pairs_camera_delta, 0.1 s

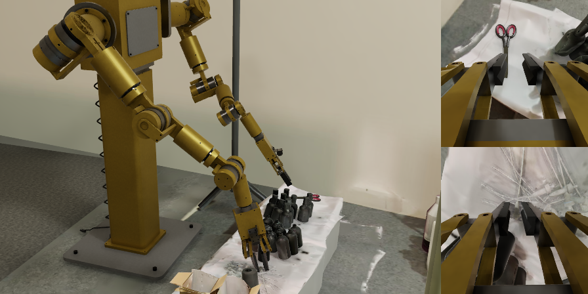R 133 393 1685, 24 90 37, -96 29 -7, 18. L 283 142 2162, 55 80 25, -4 32 -95, 26. Camera 966, 0 -94 -34

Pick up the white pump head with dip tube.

R: grip=-5 | L: position x=+2 y=-1 z=-1 rotation rx=+0.0 ry=+0.0 rz=-0.1 grip=+2
